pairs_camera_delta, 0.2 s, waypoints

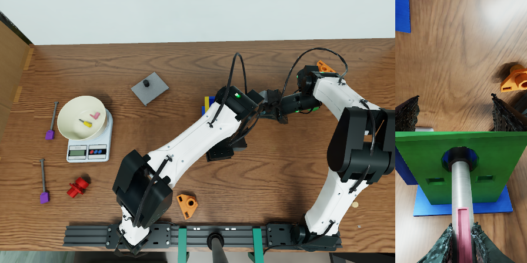R 203 -62 771, -80 21 55, -2 -94 33, 16. L 36 55 672, -21 41 89, 21 90 -37, 50. Camera 799, -4 -34 -94

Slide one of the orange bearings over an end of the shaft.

R: position x=-6 y=-1 z=-3 rotation rx=+0.5 ry=+1.3 rz=-0.5 grip=-16 | L: position x=-16 y=+29 z=-10 rotation rx=+0.4 ry=-5.3 rz=-2.4 grip=+1
